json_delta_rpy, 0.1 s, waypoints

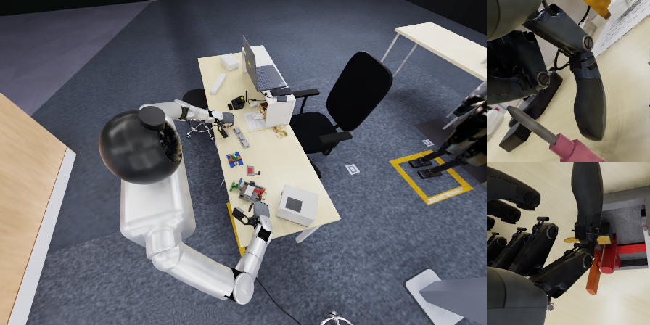R 322 -159 71, -31 13 -94, 40 92 0, 38, tips 22 90 51, 6 152 133, -22 87 78, -43 102 82, -63 120 75. L 420 569 14, 5 38 -93, -99 12 0, 30, tips 20 -59 61, 15 -135 136, -18 -101 59, -38 -117 63, -56 -130 67. Camera 177 -462 1081, 19 52 -83, 94 -34 0

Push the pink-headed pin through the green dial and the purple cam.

{"right": {"position": {"x": -0.4, "y": 0.7, "z": -0.1}, "rotation": {"roll": 0.2, "pitch": -0.5, "yaw": -0.3}, "grip": 0.39, "thumb": {"thumb_x": 0.0, "thumb_y": 1.4, "thumb_z": -0.9}, "index": {"index_x": 0.0, "index_y": -1.2, "index_z": -0.2}, "little": {"little_x": 0.0, "little_y": 0.0, "little_z": -0.1}}, "left": {"position": {"x": 1.0, "y": -0.7, "z": -1.3}, "rotation": {"roll": -0.3, "pitch": 0.8, "yaw": 0.1}, "grip": 0.25, "thumb": {"thumb_x": 0.0, "thumb_y": 0.0, "thumb_z": -0.1}, "index": {"index_x": 0.0, "index_y": -0.2, "index_z": 0.1}}}
